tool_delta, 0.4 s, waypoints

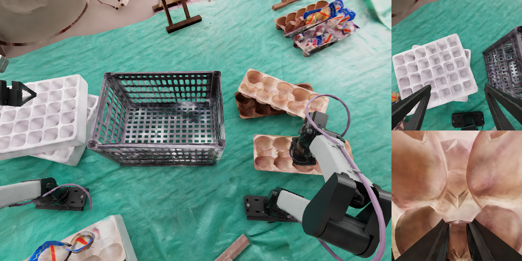R 392 731 191, 31 95 1, -8 4 -100, 27. L -555 471 326, 4 86 50, 99 3 -13, 90. Camera 788, -2 92 38, 100 2 0

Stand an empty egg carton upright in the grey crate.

R506489430509492489497 L517538470490513526500
